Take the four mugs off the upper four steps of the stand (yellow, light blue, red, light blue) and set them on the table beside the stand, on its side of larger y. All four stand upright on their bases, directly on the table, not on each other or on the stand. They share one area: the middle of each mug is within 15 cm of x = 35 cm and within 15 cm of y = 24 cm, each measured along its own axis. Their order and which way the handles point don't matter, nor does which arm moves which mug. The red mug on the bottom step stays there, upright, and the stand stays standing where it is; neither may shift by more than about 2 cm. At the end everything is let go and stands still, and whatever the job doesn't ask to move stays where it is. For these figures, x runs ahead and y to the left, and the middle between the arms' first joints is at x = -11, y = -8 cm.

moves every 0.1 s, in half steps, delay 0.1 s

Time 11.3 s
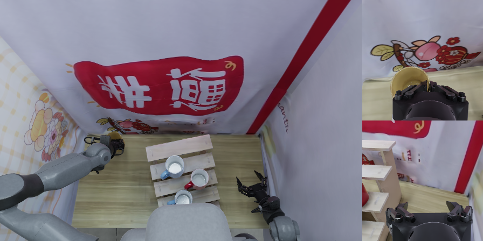C566 R576800316472558576594499535090e598733164 L425817362511582556599498484007e369699272

L481538494
L490540494
L491540492e500526506
L491534495e499524502
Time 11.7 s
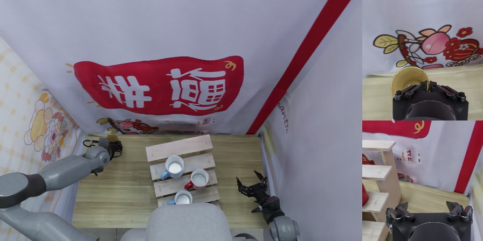C566 R576800316472558576594499535090e598733164 L420826362509582556599498487007e369702273

L494524498
L497520497498498499494
L500514497
L501514498
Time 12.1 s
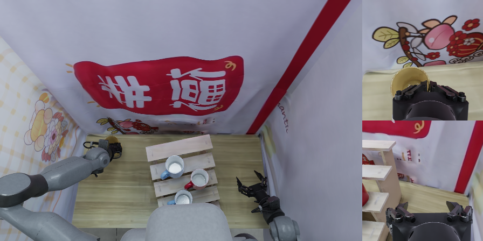C566 R576800316472558576594499535090e598733164 L418830361509583555599498488007e369706274

L501516498
L503518497
L501514496
L503508497500500500530
